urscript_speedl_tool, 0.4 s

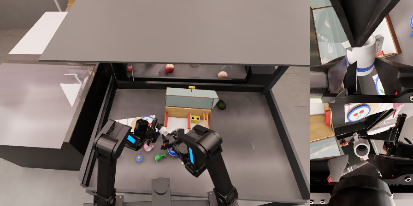R 52 909 416, -46 32 83, -86 -38 -34, 59. L 15 935 467, 62 57 54, -30 81 -50, 44. Camera 1219, -2 82 57, 100 2 0

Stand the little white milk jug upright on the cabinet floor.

speedl(in_tool([0.007, 0.004, 0.044, 0.05, 0.06, 0.03]), a=5) # right
rq_move(72) # right
speedl(in_tool([0.000, 0.000, 0.000, 0.00, 0.00, 0.00]), a=5) # left
rq_move(162) # left
